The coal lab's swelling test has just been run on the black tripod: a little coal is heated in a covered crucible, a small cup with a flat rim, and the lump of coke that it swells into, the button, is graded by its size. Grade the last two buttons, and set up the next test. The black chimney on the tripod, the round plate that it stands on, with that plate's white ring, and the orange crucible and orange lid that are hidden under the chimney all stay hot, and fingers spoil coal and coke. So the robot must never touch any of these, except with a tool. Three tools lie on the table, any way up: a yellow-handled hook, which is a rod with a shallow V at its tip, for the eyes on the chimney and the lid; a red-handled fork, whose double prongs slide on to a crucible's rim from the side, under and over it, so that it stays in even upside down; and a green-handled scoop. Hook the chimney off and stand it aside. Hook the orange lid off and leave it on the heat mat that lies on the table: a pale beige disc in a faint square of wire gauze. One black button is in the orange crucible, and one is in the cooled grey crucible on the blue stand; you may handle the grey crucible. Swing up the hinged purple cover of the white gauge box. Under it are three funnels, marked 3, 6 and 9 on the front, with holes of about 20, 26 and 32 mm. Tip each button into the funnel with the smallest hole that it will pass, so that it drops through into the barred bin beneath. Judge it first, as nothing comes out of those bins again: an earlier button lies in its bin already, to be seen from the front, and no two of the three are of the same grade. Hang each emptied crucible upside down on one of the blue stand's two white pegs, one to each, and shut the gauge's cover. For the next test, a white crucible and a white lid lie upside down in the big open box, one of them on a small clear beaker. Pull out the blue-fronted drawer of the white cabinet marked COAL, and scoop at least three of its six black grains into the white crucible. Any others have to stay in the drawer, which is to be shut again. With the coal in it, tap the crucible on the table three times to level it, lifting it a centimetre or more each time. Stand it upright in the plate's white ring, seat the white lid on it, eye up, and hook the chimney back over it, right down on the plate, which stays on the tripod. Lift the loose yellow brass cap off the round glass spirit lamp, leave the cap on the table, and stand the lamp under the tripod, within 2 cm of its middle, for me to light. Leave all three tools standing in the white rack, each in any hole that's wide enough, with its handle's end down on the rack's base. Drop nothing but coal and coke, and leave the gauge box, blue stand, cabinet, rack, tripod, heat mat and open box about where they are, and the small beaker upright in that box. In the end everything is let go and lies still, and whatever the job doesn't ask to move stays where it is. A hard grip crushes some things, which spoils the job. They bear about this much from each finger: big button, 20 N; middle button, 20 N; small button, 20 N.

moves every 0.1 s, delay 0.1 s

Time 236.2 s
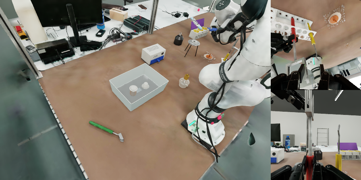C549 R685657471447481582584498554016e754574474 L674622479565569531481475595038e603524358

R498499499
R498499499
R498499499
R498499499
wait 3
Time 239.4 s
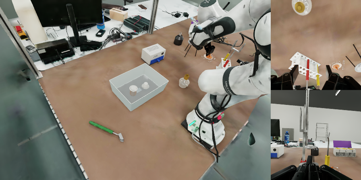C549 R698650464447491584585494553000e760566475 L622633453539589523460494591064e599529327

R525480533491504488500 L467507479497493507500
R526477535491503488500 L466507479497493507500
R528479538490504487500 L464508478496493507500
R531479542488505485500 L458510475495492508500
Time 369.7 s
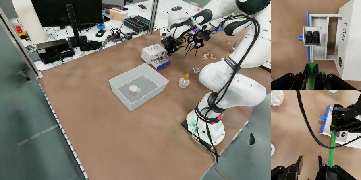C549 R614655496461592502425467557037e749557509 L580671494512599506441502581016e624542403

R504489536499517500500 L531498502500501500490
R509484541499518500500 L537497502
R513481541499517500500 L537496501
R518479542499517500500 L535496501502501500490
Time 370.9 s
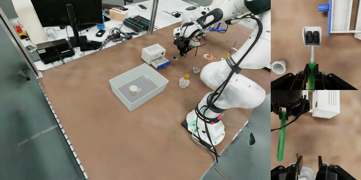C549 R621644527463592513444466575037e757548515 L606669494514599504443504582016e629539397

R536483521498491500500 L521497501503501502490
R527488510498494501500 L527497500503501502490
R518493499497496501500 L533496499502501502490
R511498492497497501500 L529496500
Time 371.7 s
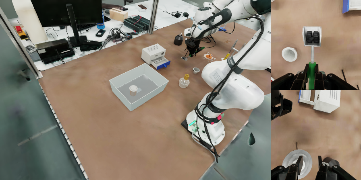C549 R630640535463592511438467571037e764541519 L625668492514599504446504584016e633537392

R505498496498499502500 L536497498503502501490
R505498496 L529498499503502501490
R505498496 L534498498503502501490
R505498496 L537499497503502501490
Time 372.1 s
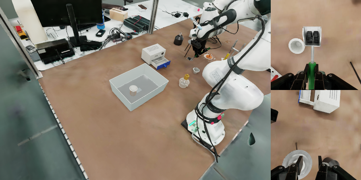C549 R630640535463592511438466571037e765541519 L635668491515599504448504586016e635537389

R505498496 L531499498503502501490
R505498496 L535500496503502501490
R506498496 L538500495503503501490
R505498497 L531500496503502501490
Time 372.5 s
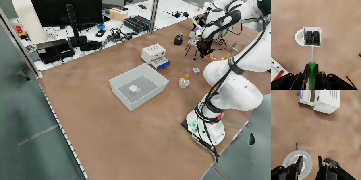C549 R630640534462592511438466571037e765541519 L646668489515599504451504587016e637536387

R504498499 L532501496503502501490
R502498499 L529502496503502501490
L527503496503502501490
L520503498503502501490
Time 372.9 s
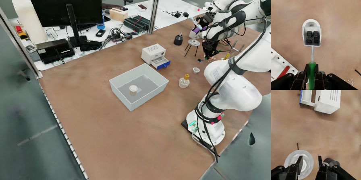C549 R631639534462592510438466571037e766540519 L656668486515599503454504589016e640536385

L513508500
L507511502
L505514503
L503514504
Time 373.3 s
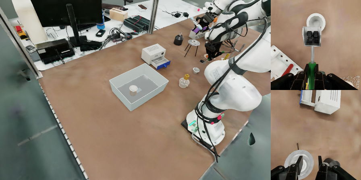C549 R631639534462592510438466571037e766540519 L660669484515599503455504589016e640537384

L502515506
L501516508503498500490
L500517509503498500490
L499519510503499500490
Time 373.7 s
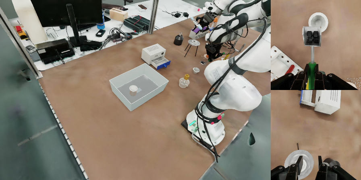C549 R631639534461592509438467571037e766540519 L661671483515599503455504589016e641537384

L499518511503499501490
L499516511503500501490
L499513511503500501490
L499511512503500501490
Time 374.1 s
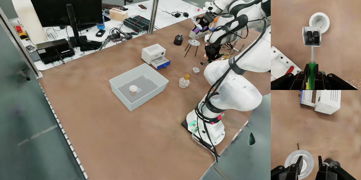C549 R631639533461592509438467571037e766540519 L661673482515599503454504589016e642538385

L500510512504500500490
L500510513504500500490
L500510512504500501490
L499510512503500501490
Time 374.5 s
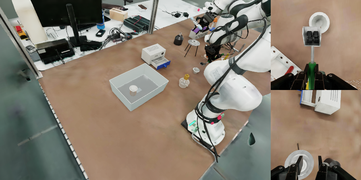C549 R631639533461592509438467571037e766540519 L661673482515599503454504589016e642538385

L499510511503500501490
L499510511503500501490
L499510511503500501490
L499510511503500501490
L499510511503500501490
L499509510
L500507509
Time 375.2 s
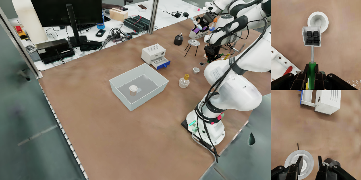C549 R631639533461592509438467571037e766540519 L660674483515599504454503589016e643538386

L501504507
L502500506
L502498505
L502498504
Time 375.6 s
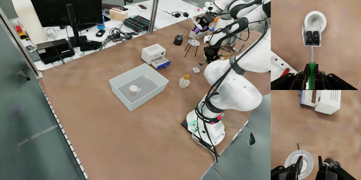C549 R631639533461592509438467571037e766540519 L660676484513599505454502589016e645540386

L502498503
L502498503
L502498502
L502498502
L502498502
L502498502
L502498502
L502498502
L501499502
hold
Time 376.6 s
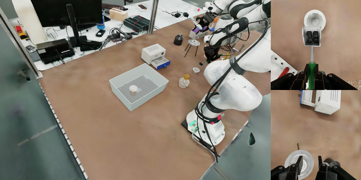C549 R631639533461592509438467571037e766540519 L661676485514599506454501589016e645540387

hold
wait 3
L500504500501500499490
L499508501501500498490
L498508501
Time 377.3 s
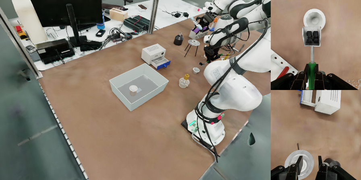C549 R631639533461592509438467571037e766540519 L661676486516599506454502589016e645540387

L496508500502500496490
L496507499504500494490
L496502498505500491490
L494499495506500489490
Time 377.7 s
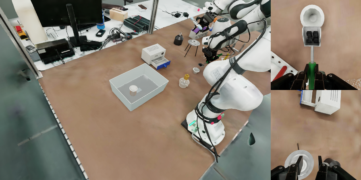C549 R631639533461592509438467571037e766540519 L661678487521597510454501589016e644541389

L495494492506500488490
L496489490506501486490
L498485488506501485490
L499482487506501485490
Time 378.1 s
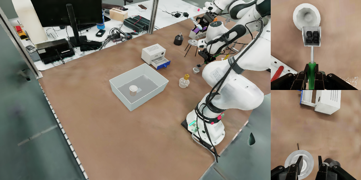C549 R631639533461592509438467571037e766540519 L659680488530594515455501589016e641541391

L501483487504500489490
L502485486502500492490
L505487487500500495490
L506489487500501496490
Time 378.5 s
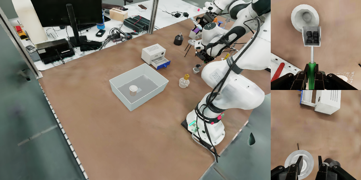C549 R631639533461592509438467571037e766540519 L658678488538590519455500589016e637539391

L505491488500501497490
L504491488
L503491488
L503491489
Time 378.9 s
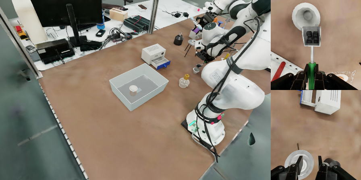C549 R631639533461592509438467571037e766540519 L658678488539590519455501589016e636538391

L503491489
L503491489
L503491489
L503491489
L502492489
L501493492
L501496495
L500498498
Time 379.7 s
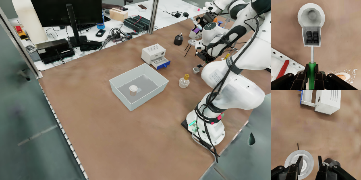C549 R631639533461592509438467571037e766540519 L659676485541589519455502589016e634536389

hold
hold
hold
L498500500501500498490
L497498499502500495490
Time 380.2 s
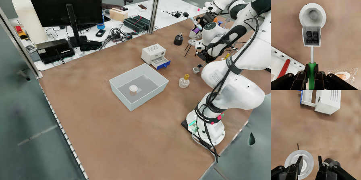C549 R631639533461592509438467571037e766540519 L659675485542589519455502589016e634536389

L496496499504500493490
L496494497504500491490
L498493496504500489490
L499491496504501488490
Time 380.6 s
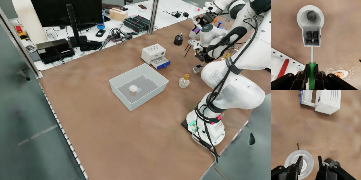C549 R631639533461592509438467571037e766540519 L657675485547585523455500589016e632535389

L499491496504501488490
L499491497504501489490
L499491497504500489490
L500491498504500489490
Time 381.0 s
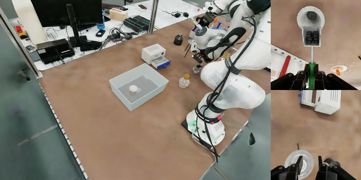C549 R631639533461592509438467571037e766540519 L656673484555579527455501589016e628534389

L500491498504500489490
L499491498504501489490
L498491498505500489490
L497491498505500488490
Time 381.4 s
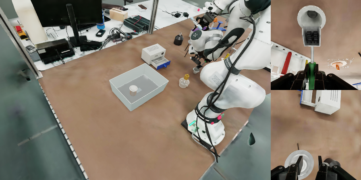C549 R631639533461592509438467571037e766540519 L655672483561573529456501590016e626534390

L496491497505500488490
L495491497504500489490
L494491498505500489490
L494491499505500489490
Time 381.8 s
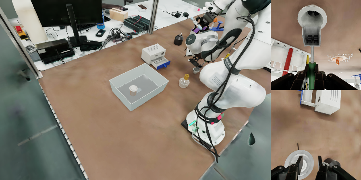C549 R631639533461592509438467571037e766540519 L654670482569565532456502590016e623534390

L493491499505500489490
L492492498505499489490
L492494499504499489490
L492495498504499489490
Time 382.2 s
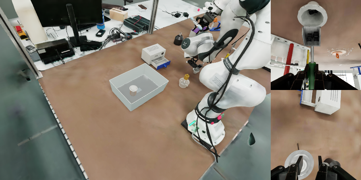C549 R631639533461592509438467571037e766540519 L653667481576555536456501590016e621534392

L491497499504500490490
L490499499504500490490
L492503501503500493490
L493507502501499496490
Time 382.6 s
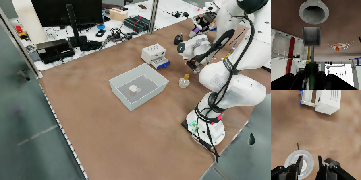C549 R631639533461592509438467571037e766540519 L652664480580546538457501590016e619534392

L495509503
L497509503
L498508503
L498508502
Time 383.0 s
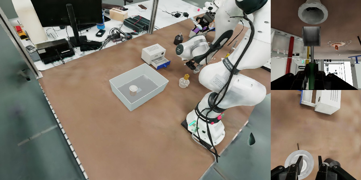C549 R631639533461592509438467571037e766540519 L651664480581544539456501590016e618534393

L498508502
L497507503
L497506503
L497506503
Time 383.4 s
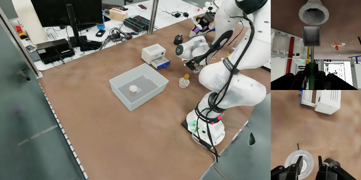C549 R631639533461592509438467571037e766540519 L651665480581544539456502590016e619535394

L498506503
L498506503
L498506503
L499505504
L499504504
